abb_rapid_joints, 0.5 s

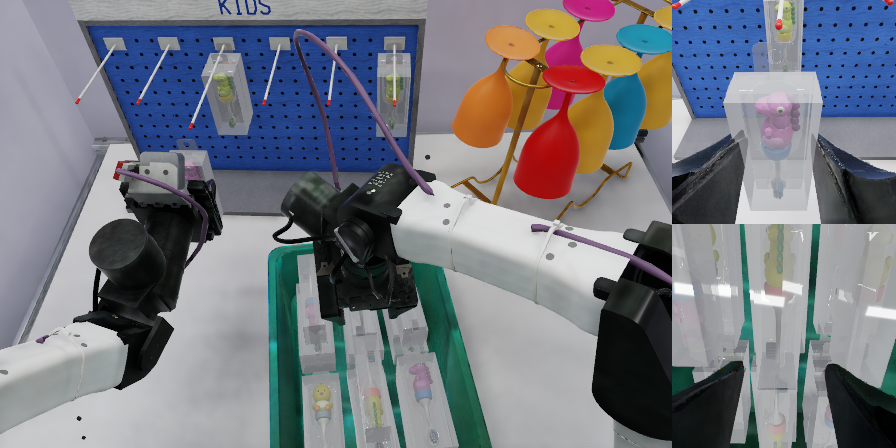R joints 52 109 95 -62 14 42, 254 -9 133, 35 3 -94, 14 -99 2, 58. L joints -17 74 27 56 -16 3, 389 227 239, 99 -4 14, -3 -100 -2, 49. Camera -122 -4 751, 65 5 -76, 2 -100 -4
T_ROB_R: MoveAbsJ [51.6,108.7,94.5,-62.2,14.3,42.3], vmax, fine, tool0;
T_ROB_R: g_MoveTo 58.3;
T_ROB_L: MoveAbsJ [-17.5,73.8,26.8,55.5,-16.3,3.2], vmax, fine, tool0;
T_ROB_L: g_MoveTo 48.6;

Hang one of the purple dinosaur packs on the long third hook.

T_ROB_R: MoveAbsJ [51.9,108.9,89.6,-56.2,13.7,41.1], vmax, fine, tool0;
T_ROB_R: g_MoveTo 58.5;
T_ROB_L: MoveAbsJ [-16.9,76.7,29.6,57.3,-15.4,2.7], vmax, fine, tool0;
T_ROB_L: g_MoveTo 34.7;
